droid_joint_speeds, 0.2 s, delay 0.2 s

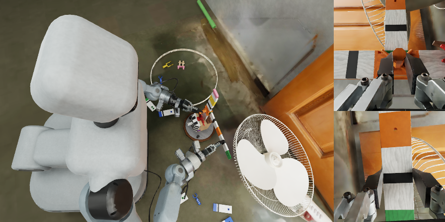R joints 142 -50 123 99 -38 -35 31, 449 26 311, 85 52 -7, 7 1 100, 40. L joints 103 -66 -32 -101 81 -19 -33, 360 198 311, 90 -45 0, 0 0 -100, 14. Camera 159 -190 1290, 1 38 -93, 100 -3 0

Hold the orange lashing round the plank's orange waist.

[-0.01, -0.05, -0.01, 0.00, -0.01, -0.06, -0.02, 1.00, 0.00, 0.00, 0.00, 0.00, 0.00, 0.00, 0.00, 1.00]
